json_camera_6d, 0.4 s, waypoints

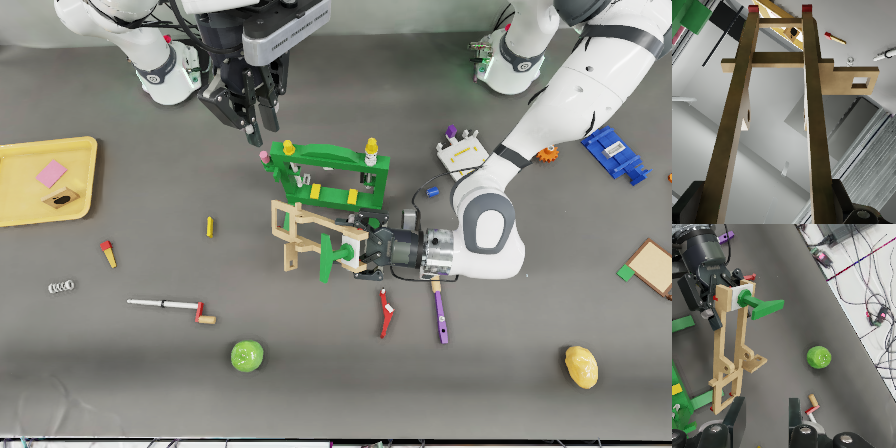R -99 -124 530, 7 66 75, -54 66 -53, 28. L -1 36 809, -99 -10 12, -5 94 33, 77. Camera 1061, -4 -32 -95
{"right": {"position": [-0.099, -0.124, 0.530], "rotation": [0.839, 0.365, -0.403, -0.539, 0.657, -0.527], "gripper": 0.028}, "left": {"position": [-0.001, 0.036, 0.809], "rotation": [0.148, -0.320, 0.936, -0.050, 0.943, 0.330], "gripper": 0.077}}

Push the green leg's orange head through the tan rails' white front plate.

{"right": {"position": [-0.100, -0.125, 0.530], "rotation": [0.839, 0.366, -0.402, -0.539, 0.657, -0.527], "gripper": 0.028}, "left": {"position": [-0.002, 0.035, 0.812], "rotation": [0.157, -0.317, 0.935, -0.052, 0.943, 0.328], "gripper": 0.037}}
